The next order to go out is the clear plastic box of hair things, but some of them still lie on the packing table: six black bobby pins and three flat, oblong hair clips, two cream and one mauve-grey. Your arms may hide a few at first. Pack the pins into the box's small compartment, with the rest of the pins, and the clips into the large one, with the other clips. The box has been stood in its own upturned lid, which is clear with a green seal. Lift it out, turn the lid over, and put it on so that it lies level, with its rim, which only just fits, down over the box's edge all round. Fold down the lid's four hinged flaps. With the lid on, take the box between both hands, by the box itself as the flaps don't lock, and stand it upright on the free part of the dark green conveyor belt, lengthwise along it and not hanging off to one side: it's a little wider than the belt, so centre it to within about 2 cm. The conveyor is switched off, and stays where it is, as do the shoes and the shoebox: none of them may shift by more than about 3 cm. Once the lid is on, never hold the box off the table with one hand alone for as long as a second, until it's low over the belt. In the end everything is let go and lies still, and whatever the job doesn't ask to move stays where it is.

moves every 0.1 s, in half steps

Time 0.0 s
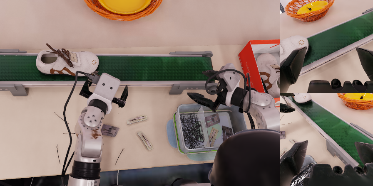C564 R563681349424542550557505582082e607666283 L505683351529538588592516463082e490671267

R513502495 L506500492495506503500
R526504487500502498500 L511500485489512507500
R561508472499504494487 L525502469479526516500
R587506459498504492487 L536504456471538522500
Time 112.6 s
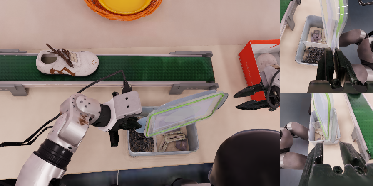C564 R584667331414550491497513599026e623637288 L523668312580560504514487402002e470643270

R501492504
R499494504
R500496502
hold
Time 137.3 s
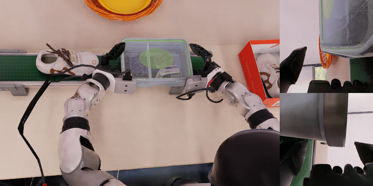C564 R560682374438524574492403525081e602657298 L512683368551522583498597475082e487658288

R532472488502492510500 L467478486502508493500
R550468485504500507500 L450478476
R545458460504502507500 L463466452505500497500
R528448439504500507500 L481452435507502494500
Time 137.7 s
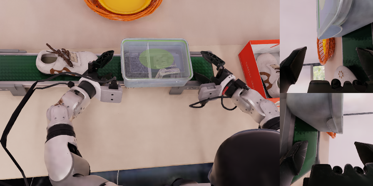C564 R569682367436525573492404526081e610656292 L504684359553525581497596472082e481656283

R516442434506500507500 L493442434509502494500
R511440439508500506500 L498434443511500493500
R509444461508500508500 L497442464511498493500
R507452478508502506500 L497452480509498496500
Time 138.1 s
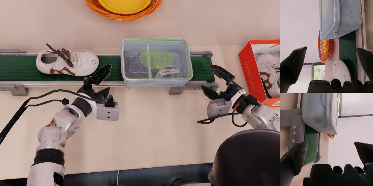C564 R571677355435524572493404525081e618655281 L503678347554523581498596474082e475655269

R506464499505502505500 L496464499509498496500
R508474506505504503500 L493474506506498499500
R507480511505504503500 L494480510505496497500
R507482511505504503500 L494482508505496497500
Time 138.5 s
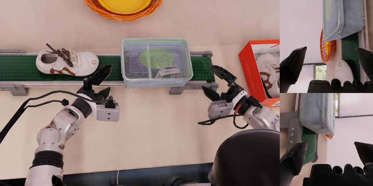C564 R570675354435523572494403525081e619655280 L503677346555522581499597475082e474654268

R509484510 L492484508
R509484510 L492484508
R506488509 L496488507
R504492507 L497492505
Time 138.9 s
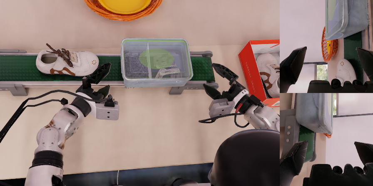C564 R571674354436521573495403523081e620655280 L503675347554520582500597476082e474654268

R503494503 L499496502
hold
hold
hold
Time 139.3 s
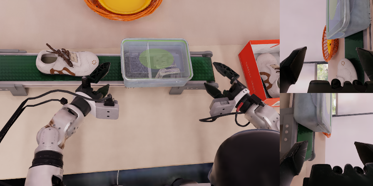C564 R572673355436521574495403523081e620654280 L502675347553519582500597477082e474654268

hold
hold
hold
hold
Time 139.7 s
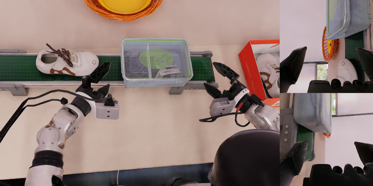C564 R572673355436521574495403523081e620654280 L502675347554519582500597477082e474654268

hold
hold
hold
hold
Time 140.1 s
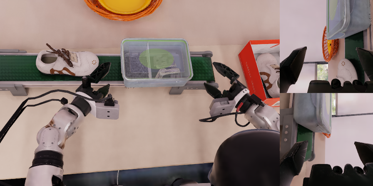C564 R572673355436521574495403523081e620654280 L502675347554519582500597477082e474654268

hold
hold
hold
hold
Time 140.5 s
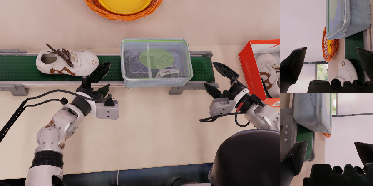C564 R572673355436521574495403523081e620654280 L503674347554519582500597477082e474654268

done
